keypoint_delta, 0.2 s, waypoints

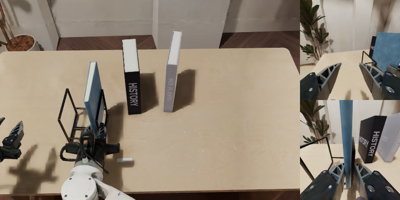R -157 730 467, 0 26 96, 100 0 0, 19. L -370 652 421, 21 21 96, 98 0 -21, 45. Camera 831, 0 79 61, 100 0 0

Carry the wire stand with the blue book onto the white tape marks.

R498506501519498500480498500 L500500500504500499495500501
